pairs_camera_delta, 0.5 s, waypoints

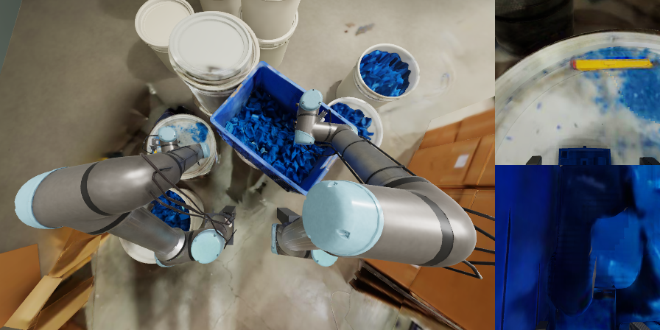R 313 -248 801, 26 -3 97, -57 80 18, 63. L -512 -98 906, -47 14 87, -6 -99 13, 75. Camera 1308, -1 -13 -99

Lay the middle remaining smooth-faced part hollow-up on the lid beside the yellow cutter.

R: position x=+5 y=+2 z=+21 rotation rx=-0.2 ry=+0.0 rz=+0.0 grip=+1 | L: position x=+0 y=+0 z=+0 rotation rx=-0.1 ry=+0.1 rz=-0.1 grip=+1
